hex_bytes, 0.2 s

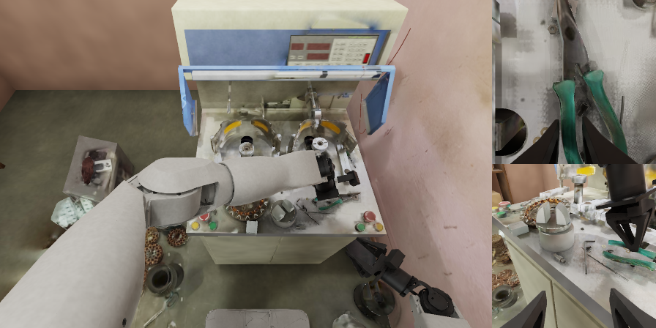R 324 738 169, -69 19 70, 71 -2 70, 53. L 295 789 363, 40 91 0, 4 -2 -100, 19. Base. Head 0 58. Camera 831, 0 85 53, 100 0 0

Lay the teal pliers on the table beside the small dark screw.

80080080080080080067A7F981E8687EC8237D4FFF800800800800800
